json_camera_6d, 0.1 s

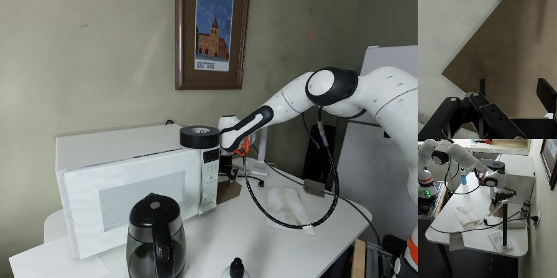R 71 225 1020, -3 96 29, 93 14 -33, 64. Camera 551, 4 -95 -30
{"arm": {"position": [0.071, 0.225, 1.020], "rotation": [0.357, -0.261, 0.897, 0.933, 0.135, -0.332], "gripper": 0.064}}

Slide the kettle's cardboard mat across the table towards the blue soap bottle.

{"arm": {"position": [0.057, 0.227, 1.036], "rotation": [0.300, -0.271, 0.915, 0.953, 0.119, -0.277], "gripper": 0.063}}
